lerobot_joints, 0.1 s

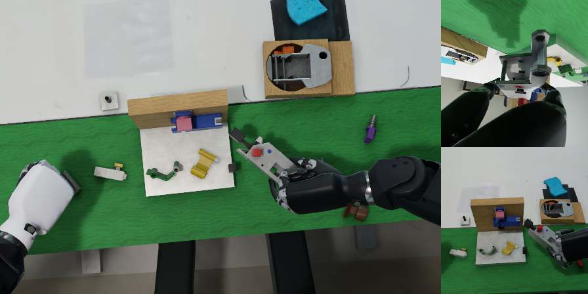R joints -83 -57 109 -10 -84 1 -37, 400 -97 120, 63 47 -61, -65 75 -9, 44, tips 6 91 174, 8 153 188, -6 94 121, -25 98 124, -43 98 120. L joints -47 82 -48 -34 41 -4 -35, 386 318 147, 20 38 -90, 64 -75 -17, 0, tips 4 124 160, 5 151 164, 14 113 108, 34 116 106, 51 119 104. Camera 306 23 1218, 13 -1 -99, -5 -100 0
{"right_j1.pos": -83.3, "right_j2.pos": -57.1, "right_j3.pos": 108.8, "right_j4.pos": -10.3, "right_j5.pos": -84.0, "right_j6.pos": 1.5, "right_j7.pos": -37.2, "right_grip.pos": 48, "right_thumb_x.pos": 6.3, "right_thumb_y.pos": 90.7, "right_thumb_z.pos": 173.9, "right_index_x.pos": 7.9, "right_index_y.pos": 152.5, "right_index_z.pos": 187.9, "right_middle_x.pos": -6.4, "right_middle_y.pos": 94.3, "right_middle_z.pos": 120.6, "right_ring_x.pos": -24.6, "right_ring_y.pos": 97.7, "right_ring_z.pos": 123.7, "right_little_x.pos": -42.9, "right_little_y.pos": 98.4, "right_little_z.pos": 120.0, "left_j1.pos": -46.7, "left_j2.pos": 81.8, "left_j3.pos": -47.7, "left_j4.pos": -34.2, "left_j5.pos": 41.3, "left_j6.pos": -4.1, "left_j7.pos": -35.4, "left_grip.pos": 0, "left_thumb_x.pos": 4.4, "left_thumb_y.pos": 124.0, "left_thumb_z.pos": 160.0, "left_index_x.pos": 5.1, "left_index_y.pos": 151.1, "left_index_z.pos": 164.4, "left_middle_x.pos": 13.9, "left_middle_y.pos": 112.7, "left_middle_z.pos": 108.3, "left_ring_x.pos": 34.5, "left_ring_y.pos": 115.7, "left_ring_z.pos": 106.2, "left_little_x.pos": 51.2, "left_little_y.pos": 119.4, "left_little_z.pos": 104.3}

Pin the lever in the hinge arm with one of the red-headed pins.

{"right_j1.pos": -82.9, "right_j2.pos": -59.8, "right_j3.pos": 108.4, "right_j4.pos": -11.3, "right_j5.pos": -82.8, "right_j6.pos": 2.5, "right_j7.pos": -36.8, "right_grip.pos": 0, "right_thumb_x.pos": 6.3, "right_thumb_y.pos": 90.5, "right_thumb_z.pos": 173.9, "right_index_x.pos": 7.9, "right_index_y.pos": 151.9, "right_index_z.pos": 187.9, "right_middle_x.pos": -6.4, "right_middle_y.pos": 94.3, "right_middle_z.pos": 120.6, "right_ring_x.pos": -24.6, "right_ring_y.pos": 97.7, "right_ring_z.pos": 123.7, "right_little_x.pos": -42.9, "right_little_y.pos": 98.4, "right_little_z.pos": 119.9, "left_j1.pos": -46.7, "left_j2.pos": 81.8, "left_j3.pos": -47.7, "left_j4.pos": -34.2, "left_j5.pos": 41.3, "left_j6.pos": -4.1, "left_j7.pos": -35.4, "left_grip.pos": 0, "left_thumb_x.pos": 4.4, "left_thumb_y.pos": 123.9, "left_thumb_z.pos": 160.0, "left_index_x.pos": 5.1, "left_index_y.pos": 150.9, "left_index_z.pos": 164.3, "left_middle_x.pos": 13.9, "left_middle_y.pos": 112.7, "left_middle_z.pos": 108.3, "left_ring_x.pos": 34.5, "left_ring_y.pos": 115.7, "left_ring_z.pos": 106.2, "left_little_x.pos": 51.2, "left_little_y.pos": 119.4, "left_little_z.pos": 104.3}
